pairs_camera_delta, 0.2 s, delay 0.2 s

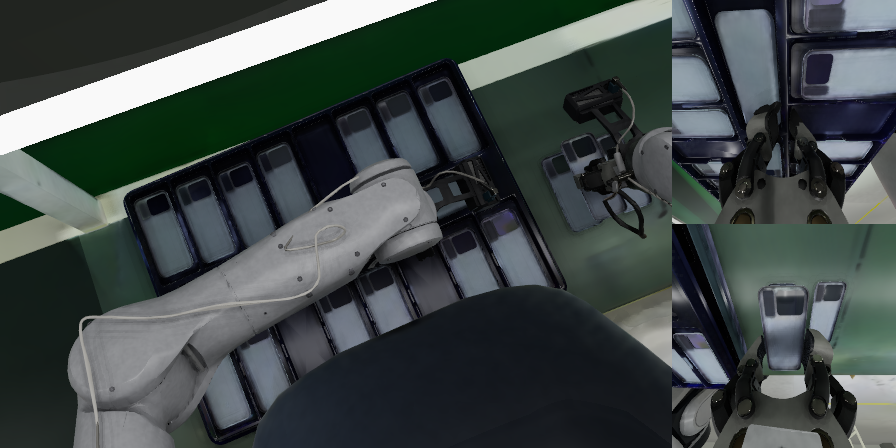R 380 -72 942, -8 0 100, 93 -36 7, 52. L 123 11 944, 24 10 97, 38 90 -19, 10. Camera 1003, 0 -20 -98

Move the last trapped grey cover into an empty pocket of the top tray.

R: grip=-14 | L: position x=+0 y=+3 z=+13 rotation rx=-0.6 ry=-1.7 rz=+0.5 grip=-10
